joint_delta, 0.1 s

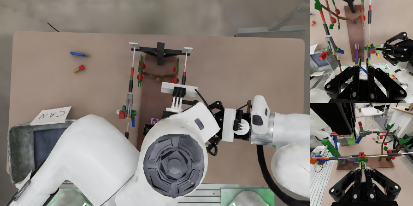R joints 74 -33 -50 -149 55 147 -104, 415 -109 206, 9 86 -50, 100 -9 3, 10. L joints -45 4 -2 -95 -1 101 -36, 393 -41 276, 1 -5 -100, -17 -98 5, 22. Camera 455 -8 852, 2 2 -100, -1 -100 -2

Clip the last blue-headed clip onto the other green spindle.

R500500500500500500500490 L511476511472496524564501
